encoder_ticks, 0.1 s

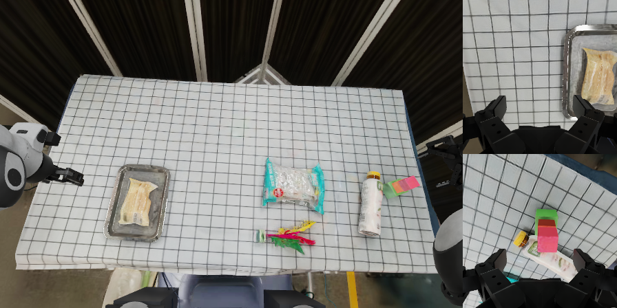R joints -15 24 -29 -105 20 111 -32, 453 -608 178, -8 25 -96, -92 -39 -3, 85. L joints 2 -11 25 -148 7 138 -20, 386 443 182, 0 0 -100, -6 -100 0, 85. Camera 210 -6 865, 37 -2 -93, 2 -100 3
1879,2321,1712,853,2278,3311,1688,85,2075,1921,2330,364,2129,3614,1818,85

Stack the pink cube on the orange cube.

1898,2255,1696,853,2226,3255,1738,85,2075,1921,2330,364,2129,3614,1818,85
